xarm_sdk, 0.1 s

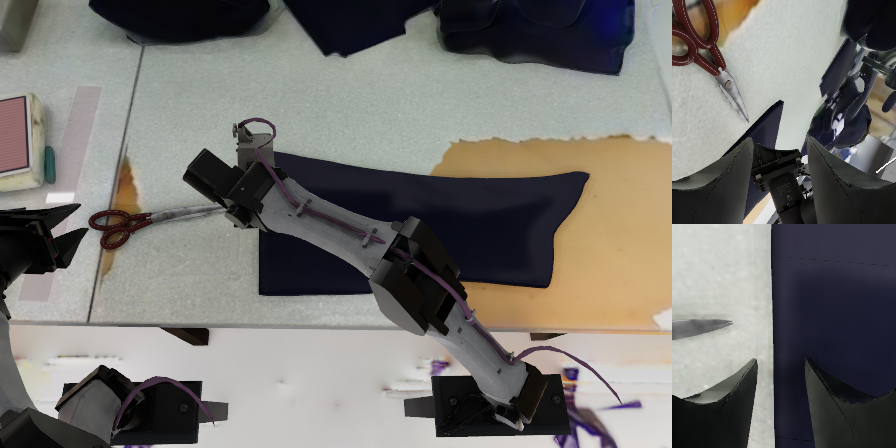R 338 108 31, 52 1 -85, 3 -100 1, 36. L 272 382 157, 79 -12 -60, 60 3 80, 40. Camera -10 8 852, 37 -4 -93, -2 -100 4
right.set_servo_cartesian([337.6, 107.7, 31.3, 179.4, -31.3, 1.9])
right.set_gripper_position(353)
left.set_servo_cartesian([272.3, 382.4, 156.6, 126.8, 5.5, 85.5])
left.set_gripper_position(392)

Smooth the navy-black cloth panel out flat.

right.set_servo_cartesian([332.4, 108.4, 58.3, 179.4, -31.3, 2.1])
right.set_gripper_position(349)
left.set_servo_cartesian([272.3, 382.3, 156.7, 126.8, 5.4, 85.5])
left.set_gripper_position(389)
